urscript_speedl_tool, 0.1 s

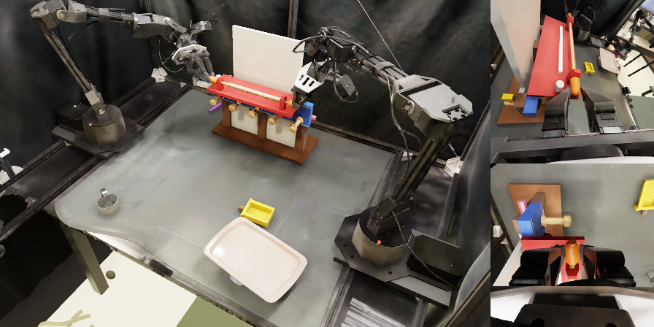R 145 602 901, -22 97 13, -49 1 -87, 18. L -105 609 1041, 65 47 -59, -45 -39 -80, 18. Camera 855, 0 68 74, 100 0 0

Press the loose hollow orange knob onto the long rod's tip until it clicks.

speedl(in_tool([0.000, 0.000, 0.000, 0.00, 0.00, 0.00]), a=5) # right
rq_move(255) # right
speedl(in_tool([0.000, 0.000, 0.000, 0.00, 0.00, 0.00]), a=5) # left
rq_move(255) # left
